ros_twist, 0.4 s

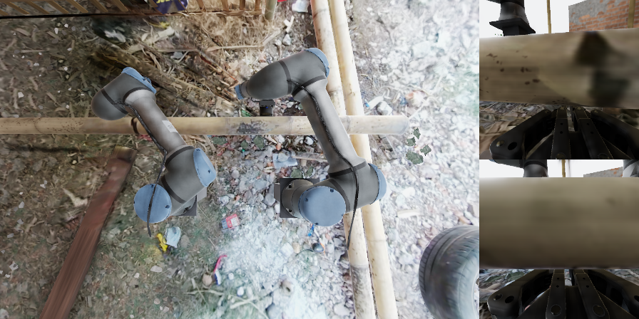R 318 -144 136, -99 2 14, 1 100 -4, 9. L 342 546 112, -99 -13 7, -14 99 -4, 8. Camera 88 -20 1159, 9 2 -100, 1 -100 -2

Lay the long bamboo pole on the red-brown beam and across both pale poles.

right_twist: {linear: {x: -0.003, y: 0.000, z: -0.002}, angular: {x: -0.01, y: 0.00, z: 0.00}}
right_gripper: {position: 0.008}
left_twist: {linear: {x: 0.001, y: 0.000, z: 0.009}, angular: {x: -0.01, y: 0.02, z: 0.00}}
left_gripper: {position: 0.009}
